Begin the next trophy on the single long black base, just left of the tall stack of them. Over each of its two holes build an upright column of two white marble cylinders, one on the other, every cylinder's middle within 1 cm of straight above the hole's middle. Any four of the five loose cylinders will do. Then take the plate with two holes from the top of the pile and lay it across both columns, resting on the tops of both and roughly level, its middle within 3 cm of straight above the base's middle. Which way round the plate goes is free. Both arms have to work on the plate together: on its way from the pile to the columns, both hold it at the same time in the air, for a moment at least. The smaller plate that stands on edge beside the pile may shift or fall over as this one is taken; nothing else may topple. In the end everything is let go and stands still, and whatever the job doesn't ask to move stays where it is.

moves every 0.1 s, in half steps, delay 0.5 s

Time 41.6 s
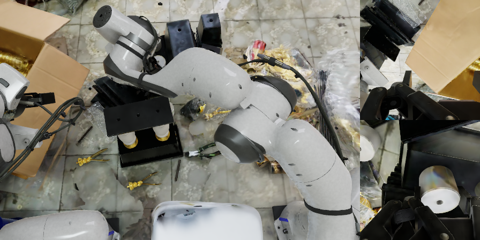C569 R474752402535593514463500593055e538667314 L399689339498588548400502492088e426645191

R497504503
R495502503
R495500505
R495500503
R495500503
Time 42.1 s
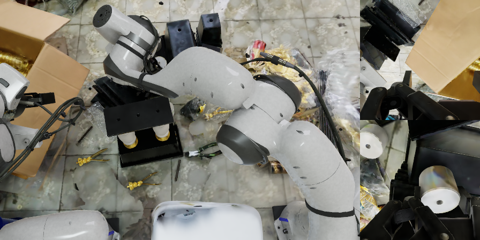C569 R475750400535593513463501593055e539663313 L399689339498588548400502492088e426645191

R495500503
R497500503
R497500503
R497502503
R497502503
R497502503
R499504504
R499504502
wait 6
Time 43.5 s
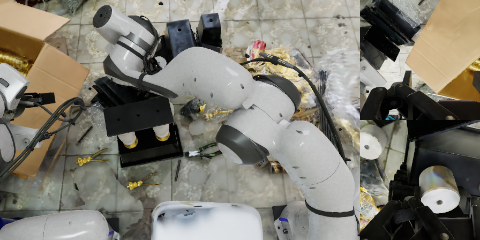C569 R475750400535593513463500593055e539664313 L399689339498588548400502492088e426645191

R502504501
R499508502
R499512502
R498516501
R498516501
R498514501
R498510501
R499508502
R499508502502500501521
